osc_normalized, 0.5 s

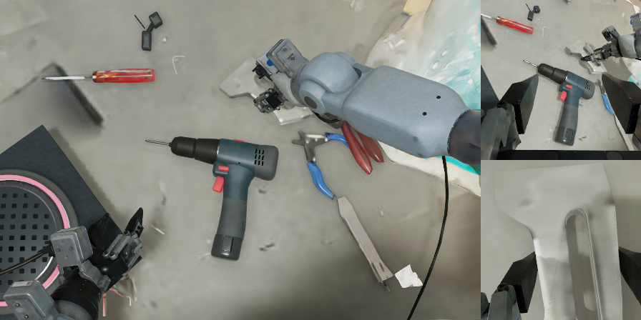R 566 -107 28, 35 21 -91, 50 -87 -1, 67. L 336 200 344, 67 -43 -60, -18 -89 43, 58. Camera 141 76 1336, 22 -7 -97, -28 -96 0

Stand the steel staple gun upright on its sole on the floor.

[-0.115, 0.000, 0.157, 0.190, 0.072, -0.016, 0.48, 0.031, -0.137, -0.055, -0.025, 0.223, 0.063, -0.14]
